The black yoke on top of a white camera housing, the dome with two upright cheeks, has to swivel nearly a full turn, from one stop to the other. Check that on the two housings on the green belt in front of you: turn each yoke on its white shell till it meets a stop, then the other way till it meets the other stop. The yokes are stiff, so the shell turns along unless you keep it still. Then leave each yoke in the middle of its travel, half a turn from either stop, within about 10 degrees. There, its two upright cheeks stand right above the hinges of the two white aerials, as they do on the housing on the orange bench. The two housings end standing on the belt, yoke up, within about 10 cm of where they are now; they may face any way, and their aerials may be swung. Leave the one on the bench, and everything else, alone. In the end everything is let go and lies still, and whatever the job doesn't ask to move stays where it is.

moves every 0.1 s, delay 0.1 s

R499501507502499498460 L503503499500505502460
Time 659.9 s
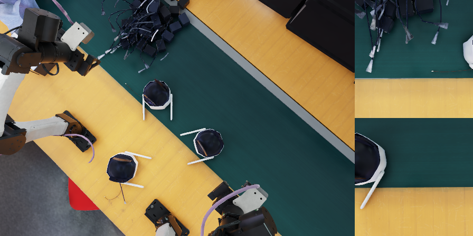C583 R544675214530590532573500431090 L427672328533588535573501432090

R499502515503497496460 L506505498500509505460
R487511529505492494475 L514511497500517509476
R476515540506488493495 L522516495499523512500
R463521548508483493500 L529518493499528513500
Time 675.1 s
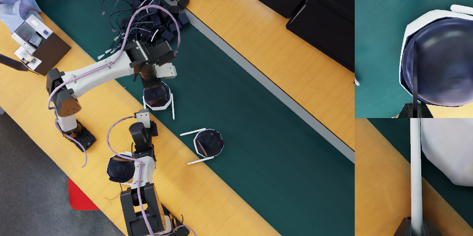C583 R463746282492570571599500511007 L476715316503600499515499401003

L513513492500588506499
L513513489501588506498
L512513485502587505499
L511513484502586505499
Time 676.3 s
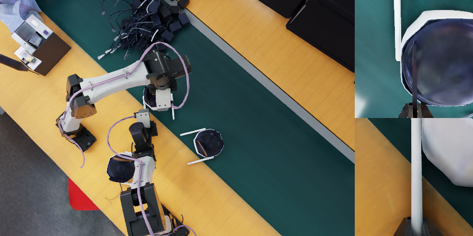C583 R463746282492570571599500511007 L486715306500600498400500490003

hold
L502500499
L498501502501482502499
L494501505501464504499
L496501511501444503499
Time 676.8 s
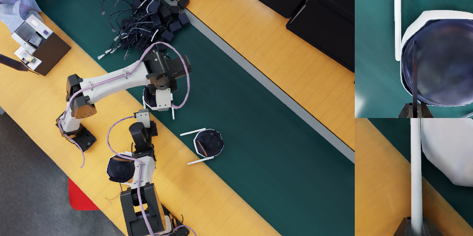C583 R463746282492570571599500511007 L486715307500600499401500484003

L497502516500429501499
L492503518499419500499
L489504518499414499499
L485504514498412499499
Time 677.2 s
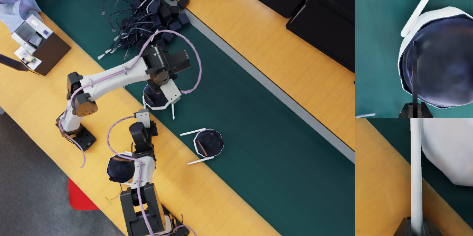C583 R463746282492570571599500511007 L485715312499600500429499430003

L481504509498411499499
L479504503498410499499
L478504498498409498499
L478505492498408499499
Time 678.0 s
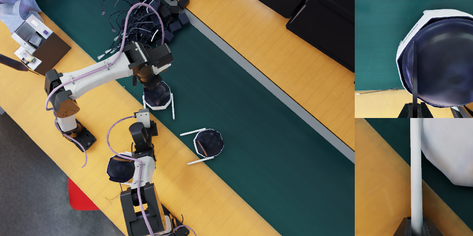C583 R463745282492570571599500511007 L470714314498600500576501435003

L489505465498418500498
L494504472499441500499
L498504481498462500499
L500504488498479500499
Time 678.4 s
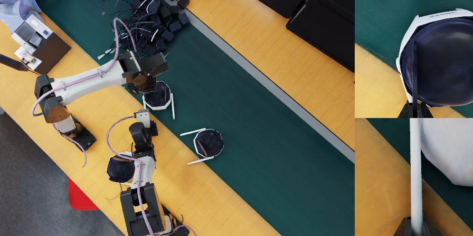C583 R463746282493570571599499511007 L467715308498600501600502498003

L500504491498488500499
L500504491498493500499
L500504492498495500499
L500504492498496499499
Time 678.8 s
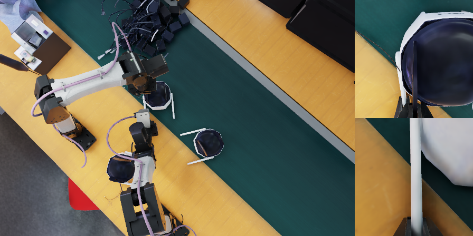C583 R463746282493570571599499511007 L467714307498600500600502509003

L500504492498497499499
R499500499499499500519 L500504492498497500519
R499500500499499500519 L499504492498497500519
R500499500500500500510 L500503493498497500513
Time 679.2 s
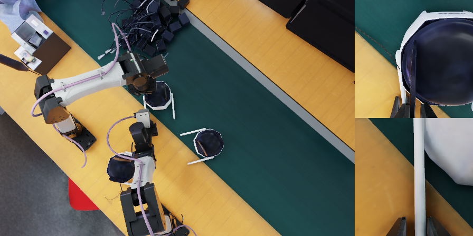C583 R463746282492571570599500512020 L467715307498600500600502510013

R501498502 L499501493
R501498502 L499499496
R501498502 L498499497
R502491492501501499520 L498482498502500495526
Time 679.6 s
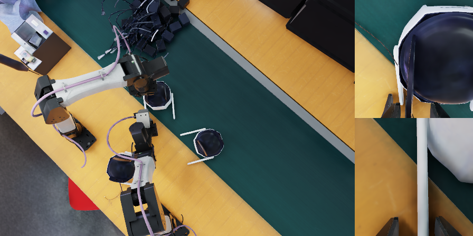C583 R462746282491571570599500513025 L467716305498600498599502512020

R503484482501501499520 L497464499505501490526
R502486471494499504511 L502463500508502486514
R501488467489498509500 L507468501509503485500
R512484466485500513500 L508481496511506486500
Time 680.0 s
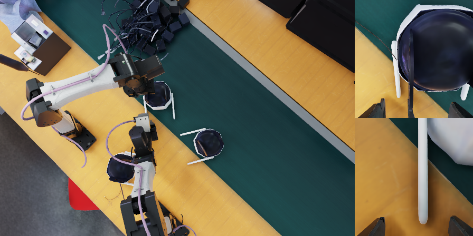C583 R462743276490573568599501514045 L467709305507600502599493512046

R525481459481503516500 L508488493513509486500
R547473460482507512500 L507488486516513486500
R557469463484508508500 L509484483519516483500
R562471469484505500500 L516486478521520483500
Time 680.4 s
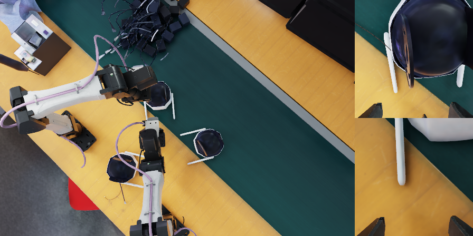C583 R473734268483578560599516507045 L467707298518598509598482502046

R563470475484501494500 L521491474521523483500
R562466483485494488500 L532495468523527484500
R562463484485488485500 L540497464525530484500
R561462486487484484500 L547500455527534484500
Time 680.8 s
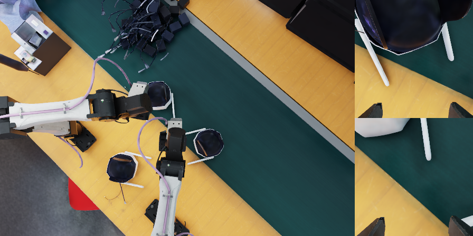C583 R498720264493586551600509499045 L471710282534592518591472468046

R560466488487482484500 L550501450528535483500
R556477485485480485500 L553504446528535484500
R552482484483480486500 L556508446528533486500
R547489478481479487500 L559514446527531488500
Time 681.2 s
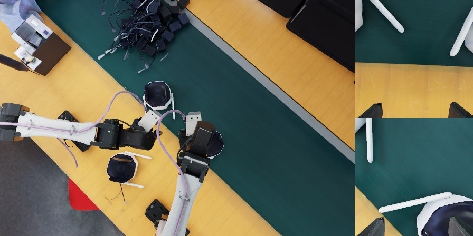C583 R518708265501590544599493512045 L482716261551583520567475429046

R544493474479478488500 L558516447526529488500
R538499472477478490500 L557517451522525489500
R534502473476479492500 L558514452519522488500
R526506476478482495500 L554511460515517489500
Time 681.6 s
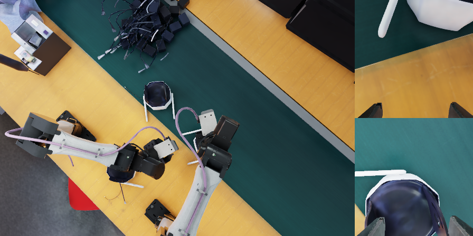C583 R531704262506595531595485528045 L493728245557580519544490411046

R521507478480484497500 L548512466513514490500
R516507480483487499500 L540510475510510491500
R513506483485489500500 L535508480508508491500
R510505487489493500500 L527505487506505493500
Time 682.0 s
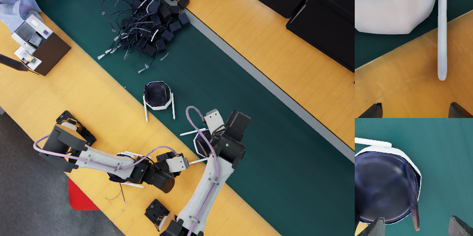C583 R539706260507598518589486543045 L503737233562576518530498405046

R508505490492496501500 L522502490505504494500
R505504491494497501500 L518496494504502494500
R504503491495498501500 L516493497503501494500
R503502491496499501500 L514491499503501494500
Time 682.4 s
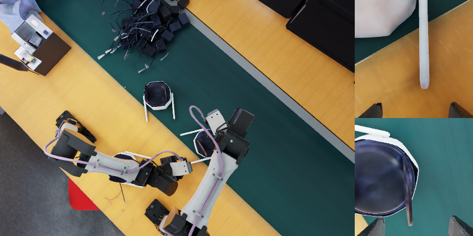C583 R541706259507599513587488548045 L506741230564575518526501403046

R502502492496499501500 L514491499503500495500
R502502492497500501500 L513491500503500495500
R502502492497500501500 L513492500502500495500
R502502494497500501500 L509494500502500496500
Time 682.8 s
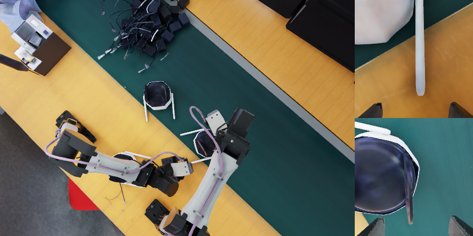C583 R541706259507599512587488548045 L507740230565574518526501403046

R501501496 L506497500
R500501498 L504498500
L502498500
hold
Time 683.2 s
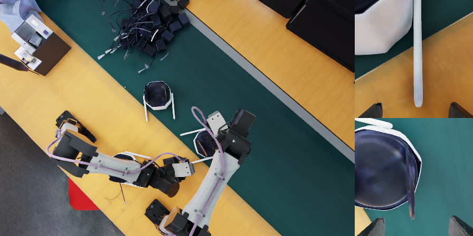C583 R541707257506599510587490549045 L509739230567572519526502403046

hold
hold
R500514500497499502500 L509506502
R500529501494498504500 L518512504
R500535500492498505500 L520516505
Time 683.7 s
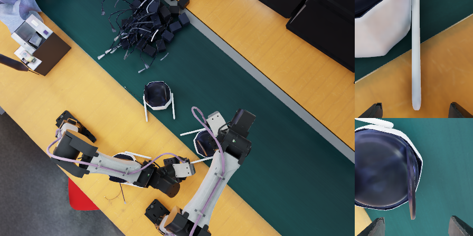C583 R541708257505599509587491549045 L510739230568571519526502403046

R499536500492499505500 L517518507
R499523499495499503482 L511512507499501501485
R499512499498499502482 L508507504498501501485
R499506499499500501463 L504503501498501500469
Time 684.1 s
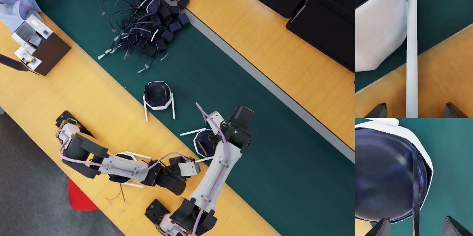C583 R541717258501600501586499550033 L515744231567571520526503403035

R499505499499500501472 L503502501498501500476
R498505499499500501490 L501503501498501501488
R499506500 L501503501
R500506500 L501503501
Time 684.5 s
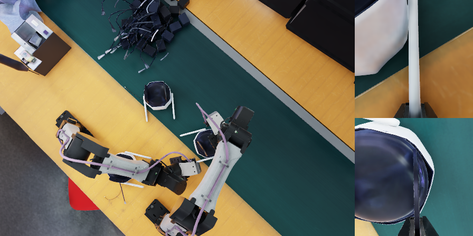C583 R541717257500600501586500551003 L516744231568571520526503403007

R500506500 L501503501
R501506499500514500498 L496503505498507501500
R502506498501528500498 L492503509499513501500
R504506492501550500498 L488502513499519501500
R503506489501566500497 L486497515500522501500
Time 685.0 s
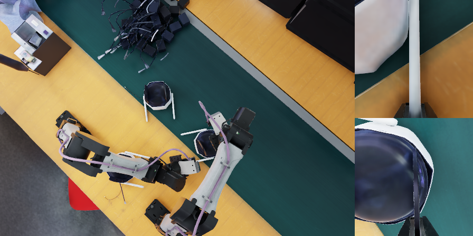C583 R542717256500600501592500538003 L515745232569571515520501402007

R500506484501578501498 L485496516501523501500
R497506482502584501497 L485496516502523501500
R492507481501588501497 L486496516502523501500
R488507482501589501497 L486496516502523500500
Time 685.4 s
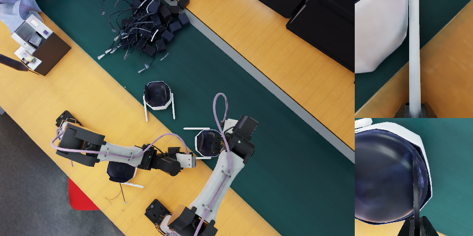C583 R543717249501600501595499469003 L511745237570572498498499400007

R483507485501590501497 L489496511502516500500
R480507486501591501497 L492496505501510500500
R478507490500581502498 L493496501501505500500
R477506493500572502498 L493496500501503501500
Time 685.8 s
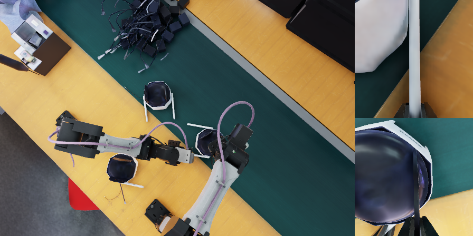C583 R538717244502600501541500409003 L510745241569572489484500401007

R479506496499556502497 L493496499
R482506498499543501497 L493496499
R484506500499534501498 L493496499
R485506500499529501498 L494496498
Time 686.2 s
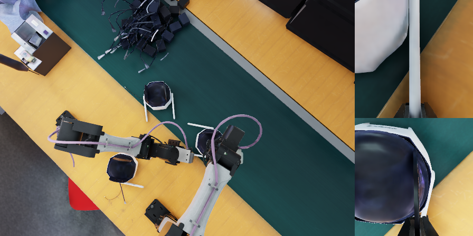C583 R533717243502600500491500400003 L510745241569572489483501401007

R489506500499522501498 L496497498
R492506500500516502498 L498497498
R494506500500513502498 L501498498
R494506500500511502498 L501498497
